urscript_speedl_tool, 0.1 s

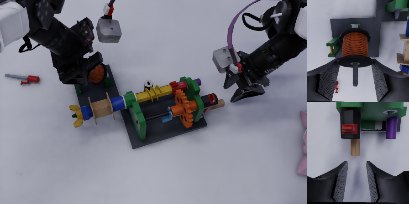R 213 624 365, -60 77 -20, -34 -2 94, 32. L -132 605 401, 49 86 14, 30 -2 -95, 56. Camera 706, 5 88 47, 100 -5 0

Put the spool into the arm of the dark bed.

speedl(in_tool([0.000, 0.000, 0.000, 0.00, 0.00, 0.00]), a=5) # right
rq_move(162) # right
speedl(in_tool([0.002, 0.000, 0.016, 0.00, 0.00, 0.00]), a=5) # left
rq_move(212) # left
